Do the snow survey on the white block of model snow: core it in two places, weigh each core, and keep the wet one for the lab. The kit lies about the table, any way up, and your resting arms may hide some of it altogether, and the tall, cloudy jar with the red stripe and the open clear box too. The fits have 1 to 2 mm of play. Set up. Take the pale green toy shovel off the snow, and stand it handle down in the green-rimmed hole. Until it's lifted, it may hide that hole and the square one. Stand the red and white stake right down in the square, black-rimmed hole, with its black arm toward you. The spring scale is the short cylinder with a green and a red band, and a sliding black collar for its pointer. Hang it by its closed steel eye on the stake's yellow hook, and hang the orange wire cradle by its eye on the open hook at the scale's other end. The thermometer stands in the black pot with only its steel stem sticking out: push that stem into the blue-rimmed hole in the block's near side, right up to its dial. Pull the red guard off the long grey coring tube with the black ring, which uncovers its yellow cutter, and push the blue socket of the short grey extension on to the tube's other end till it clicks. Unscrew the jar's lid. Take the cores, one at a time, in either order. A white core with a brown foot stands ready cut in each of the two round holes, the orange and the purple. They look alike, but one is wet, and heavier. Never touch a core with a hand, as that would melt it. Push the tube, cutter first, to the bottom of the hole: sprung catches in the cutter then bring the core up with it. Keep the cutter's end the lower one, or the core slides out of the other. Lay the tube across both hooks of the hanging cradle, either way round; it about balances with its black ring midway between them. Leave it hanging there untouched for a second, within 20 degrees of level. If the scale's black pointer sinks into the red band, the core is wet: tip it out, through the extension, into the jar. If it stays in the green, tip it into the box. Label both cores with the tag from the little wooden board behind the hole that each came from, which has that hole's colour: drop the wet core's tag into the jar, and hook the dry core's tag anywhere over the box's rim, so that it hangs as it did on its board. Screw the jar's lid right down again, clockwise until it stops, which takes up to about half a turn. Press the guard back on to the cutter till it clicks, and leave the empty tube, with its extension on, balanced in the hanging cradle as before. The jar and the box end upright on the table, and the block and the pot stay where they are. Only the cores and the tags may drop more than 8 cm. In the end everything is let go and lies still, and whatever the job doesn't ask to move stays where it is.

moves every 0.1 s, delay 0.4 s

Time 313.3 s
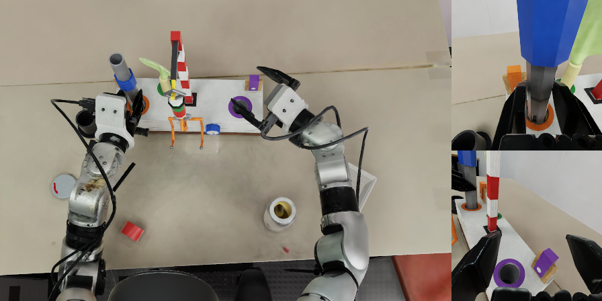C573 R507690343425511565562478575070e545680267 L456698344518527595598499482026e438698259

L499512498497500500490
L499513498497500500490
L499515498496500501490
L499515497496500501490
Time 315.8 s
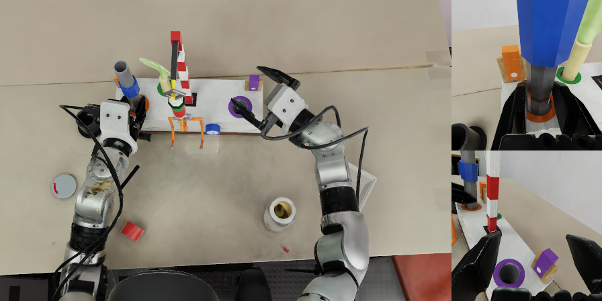C573 R507690343425511565562478575070e545680267 L456704344518528594598500482026e438699257

L499466499
L499466499
L498468499
L497481499
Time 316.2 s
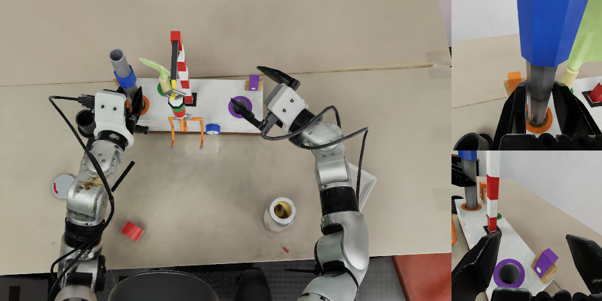C573 R507690343425511565562478575070e545680267 L456693344518528595598501482026e438696261

L497492499
L497499499
L498498500
L499497500
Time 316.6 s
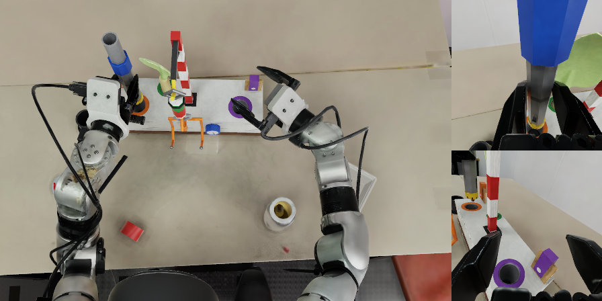C573 R507690343425511565562478575070e545680267 L457681344518527595598500481026e438692267

L499497500
L499498500
L499498500
L499497500
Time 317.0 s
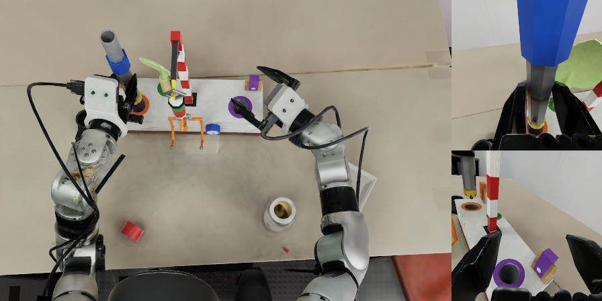C573 R507690343425511565562478575070e545680267 L456681344518528594598500481026e439691267

L499498500
L499498500
L499498501
L499498501
R503496495499500499500 L500499486501500498490
R507492490498500499500 L502501471502500497490
R506492490 L502499472502500497490
R506491489497499500500 L503497470503501497490
R508489487497499499500 L502499466502500497490
R509491488 L503502469501501497490
R508489487497499500500 L503501468501501496490
R510487485497500500500 L503504465500500495490
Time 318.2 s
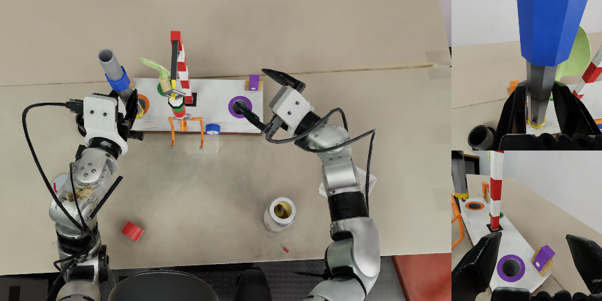C573 R509687340425514565562478576070e549678264 L457681335518525595598497482026e440696262

R510489488 L504504471499500495490e502510482
R504493493 L503503473499500495490e502508484
R501497499 L506506471498502493490
R503500501 L507508469497501490490
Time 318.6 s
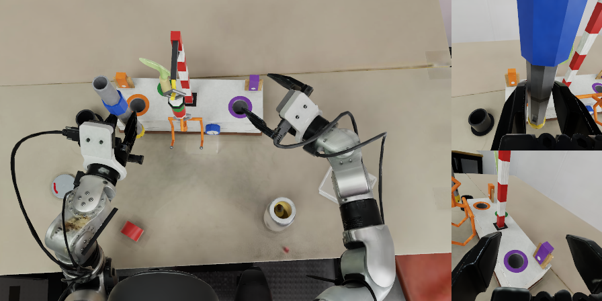C573 R513684336425517564561479577070e553677261 L457682325520524595598493482026e442700257

R503501501 L505508472496501491490
R504500501 L506505478496501489490
R503500501 L507503482495501487490
R503500501 L506505490493499484490
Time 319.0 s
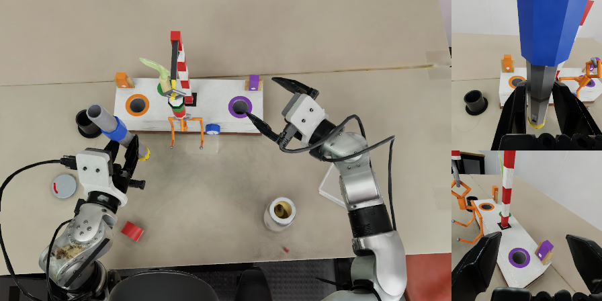C573 R513682334424518563560480578070e556675259 L458684315520524595597484483026e444703251

R503500501 L505509497490499482490e489501488
R503500501 L509503504489499480490e484498497
R503500501 L514494508490501480490
R503501500 L524480506494503481490
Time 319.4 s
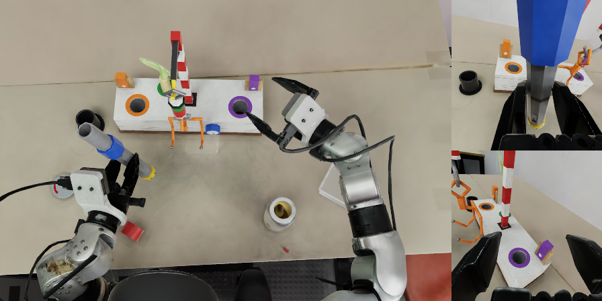C573 R513682334424518563560480578070e556675259 L458686308522526594594469487026e445705246

R502501500 L525475502496504485490
L523476498497504489490e491491519
L523476497497504490490e478487517
L524474496498504489490
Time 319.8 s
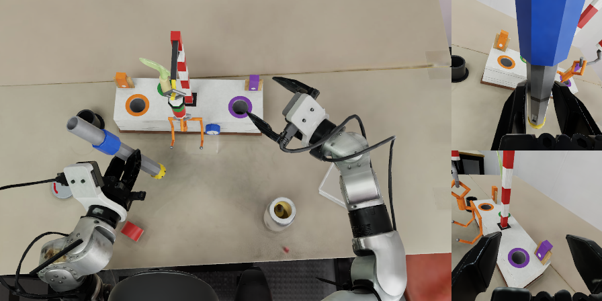C573 R514682334425518563560481577070e556675259 L461683311525529592585448493026e442704248

L523475496499504489490
L523476496498503488490
L522474496498503488490
L520478497498503489490e505485521
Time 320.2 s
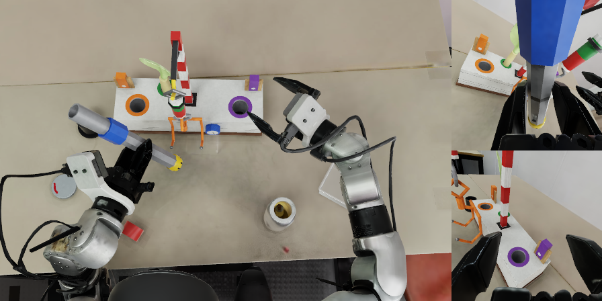C573 R514682334425518564561481577070e556675258 L467674311530526592579440491026e439700255

L518481496497502488490e504487517
L519481495496502486490
L520481494497502482490
L516488495496501482490
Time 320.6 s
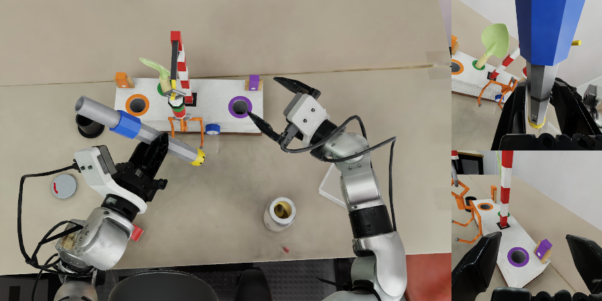C573 R514682334425518564561481577070e556675258 L476662309538518591569429486026e438694263

L512497496495501482490
L508502497495500483490
L505510498495500485490
L504513499495500486490e502517480
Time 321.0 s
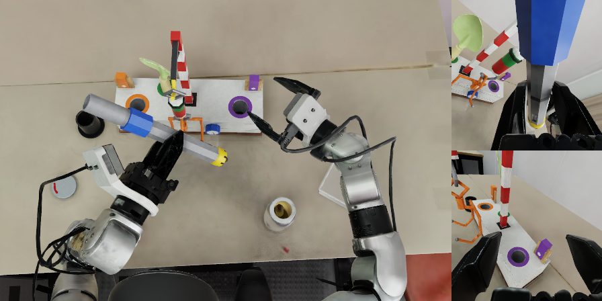C573 R514682334425518564561481577070e556675258 L484654306545512588552416485025e442691268

L502517501495499489490e497517477
L502519501495499489490
L500524502495499490490
L499526502495499491490
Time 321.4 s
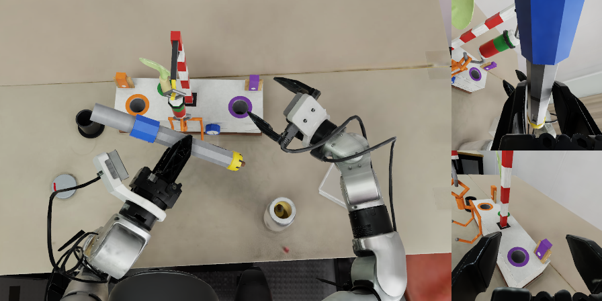C573 R514682334425518564561481577070e556675258 L486655305547509588536408489025e447695265

L498529504495499491490
L498532505495499491490
L497537507494499492490
L497539508494500492490
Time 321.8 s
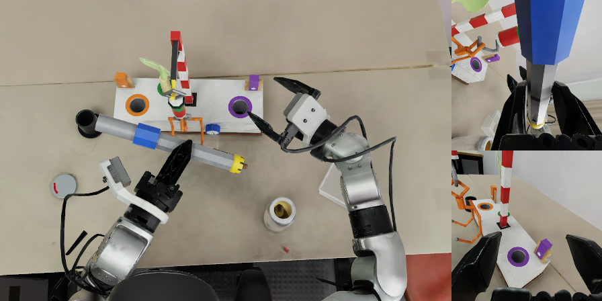C573 R514682334425518564561481577070e556675258 L485664305547508588523403497025e445702253

L500527506495501495490
L499527506495500495490
L498527506495499495490
L497532506494499495490
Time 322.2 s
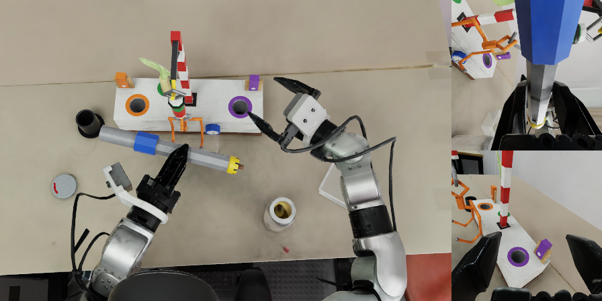C573 R514682334425518564561481577070e556675258 L484676308546509588513401504025e443705242

L498526506495500496490
L499518503497500497490e505501491
L501515503497500498490e507501492
L503513502
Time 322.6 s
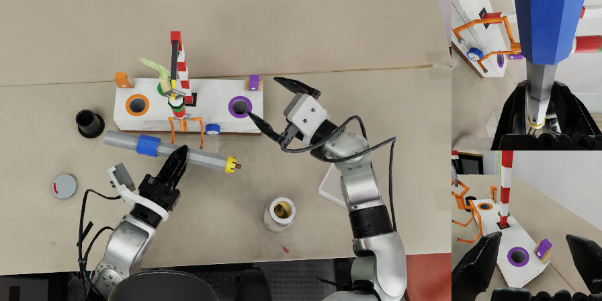C573 R514682334425518564561481577070e556675258 L483684310546511588508401509025e442706236

L504513503
L504511502499501499490
L504511502
L504510501
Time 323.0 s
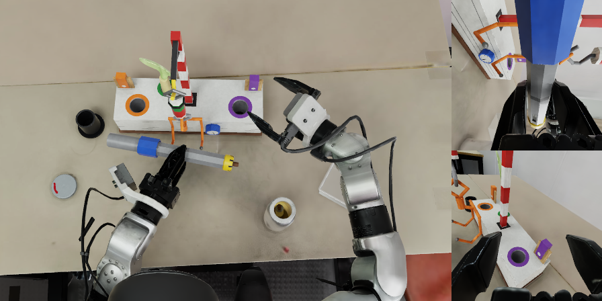C573 R514682334425518564561481577070e556675258 L482690312545513588504401513025e443706234

L504509501498501498490e509501496
L504508500e510501496
L503506500
L502505499
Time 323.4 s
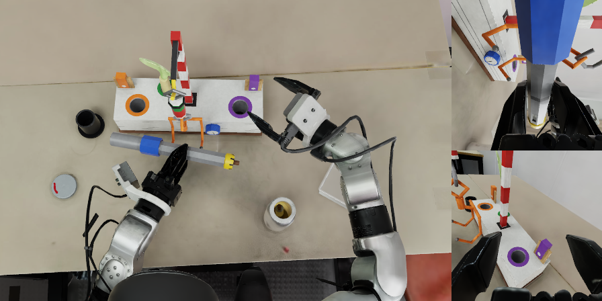C573 R514682334425518564561481577070e556675258 L483694314545514588504401513025e443706234

L503502498
L503501497
L503501497
L503501497
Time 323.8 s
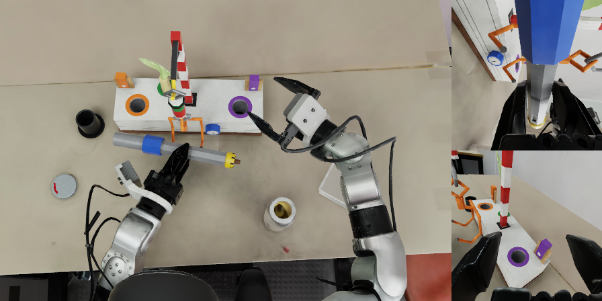C573 R514682334425518564561481577070e556675258 L483696314545514588503401515025e445706233

L503501497
L503501497
L502500498
hold
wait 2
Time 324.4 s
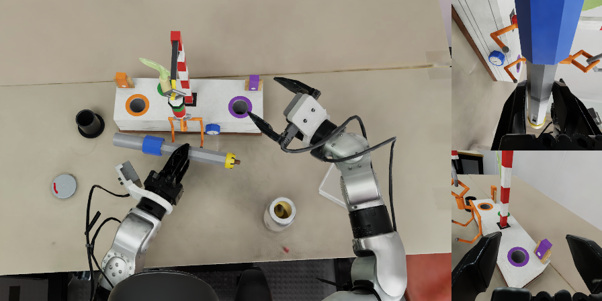C573 R514682334425518564561481577070e556675258 L483696314545514588503401515026e445706233

hold
L504502504501499500490
L506506509
L505508513
L502509514
L501507514
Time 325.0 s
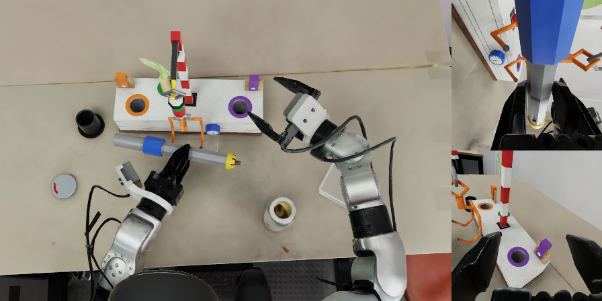C573 R514682334425518564561481577070e556675258 L484695314546514588502401514026e446706233

L500507514e508500508
L500507513e509500507
L500507512
L499509511
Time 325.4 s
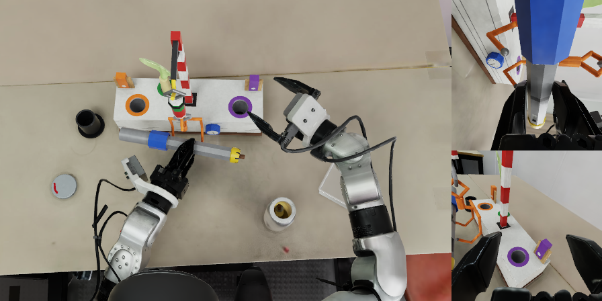C573 R514682334425518564561481577070e556675258 L485698318545513588503401513026e447706236

L500509511
L500506507
L499503504
L499504502
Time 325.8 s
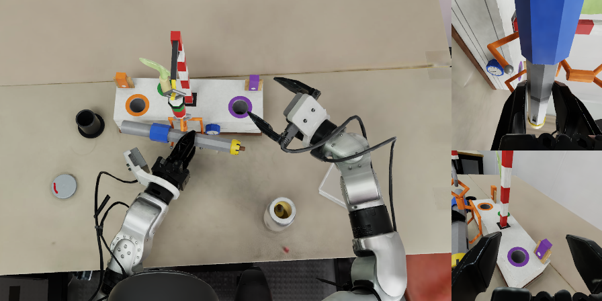C573 R514682334425518564561481577070e556675258 L485699322545513588502401514026e449706239

L500508502
L500510501e506500497
L500510501e507501497
L499508501
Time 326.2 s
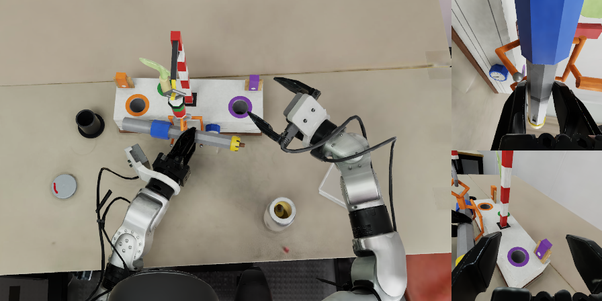C573 R514682334425518564561481577070e556675258 L485701324545513588503401514026e449706240

L499509501
L500510500
L500510499
L500508499
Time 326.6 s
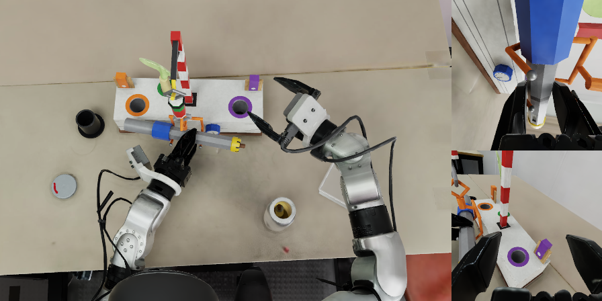C573 R514682334425518564561481577070e556675258 L486703324545513588502401513026e450706239

L500505500
L501503500
L500503500
L500503500
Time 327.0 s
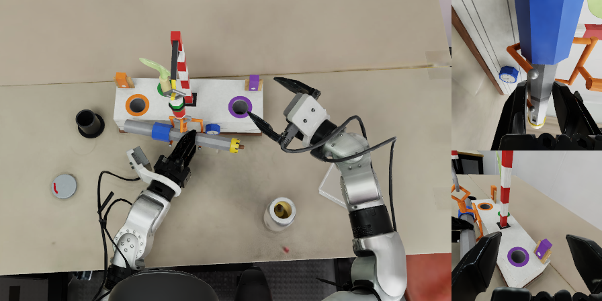C573 R514682334425518564561481577070e556675258 L485705324545513588502401513026e451706239

L500503500
L500503500
L500503500
L500503500
L500502500
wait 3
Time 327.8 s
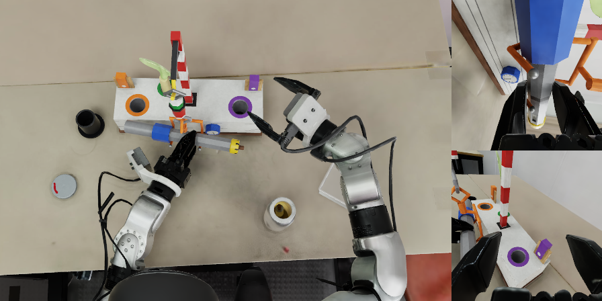C573 R514682334425518564561481577070e556675258 L485706324545513588502401513026e450706239

L500501500500500500532
L500501500500500500532
L500501500500500500526
L500500500500500500507
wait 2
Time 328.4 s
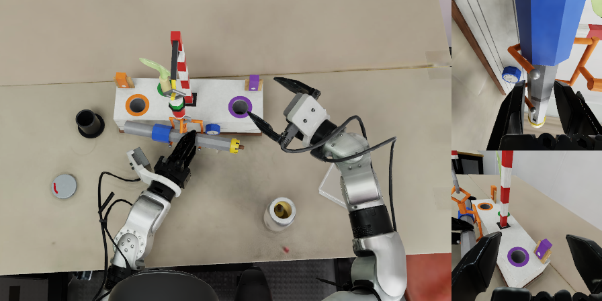C573 R514682334425518564561481577070e556675258 L485706324545513588502401514040e450706239

hold
hold
hold
hold
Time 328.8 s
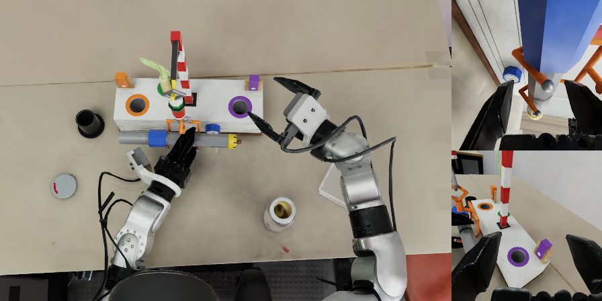C573 R514682334425518564561481577070e556675258 L485707324545513588502401514056e450706239

hold
hold
hold
hold
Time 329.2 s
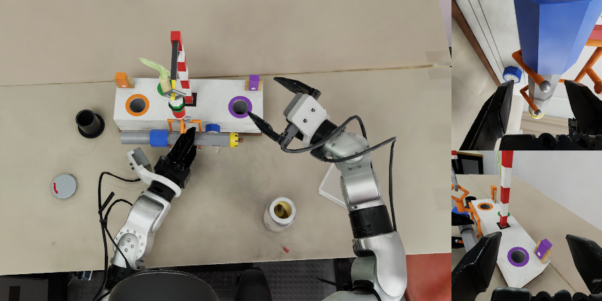C573 R514682334425518564561481577070e556675258 L485707324545513588502401514056e450706238

L497498494
L494498488
L493496486
L496494491
L498494493
L497496493
L497497492
L497497492e505500491
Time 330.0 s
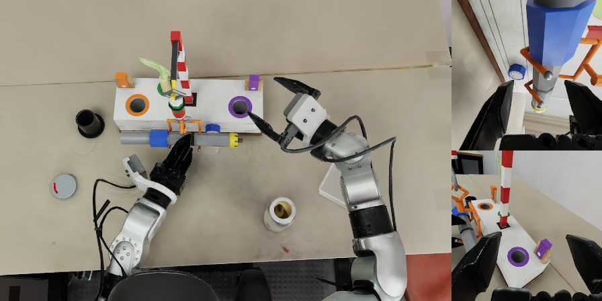C573 R514682334425518564561481577070e556675258 L483707320544515589504401514056e449706235

L497496492e506500491
L496497493
L497497495
L499498497
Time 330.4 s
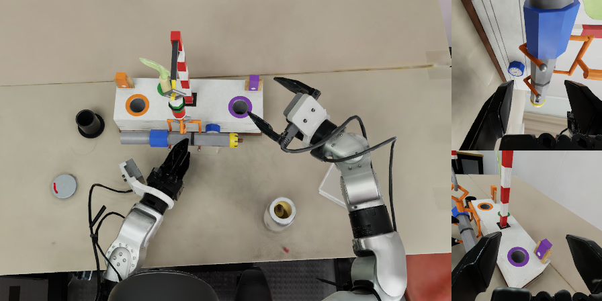C573 R514682334425518564561481577070e556675258 L482706318545514588503401514056e449706232

hold
hold
hold
hold
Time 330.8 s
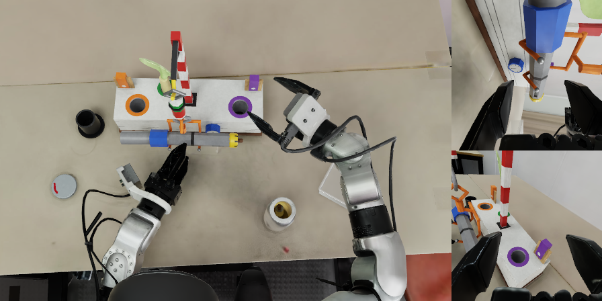C573 R514682334425518564561481577070e556675258 L481705316545514588503401514056e450706230

hold
hold
hold
hold
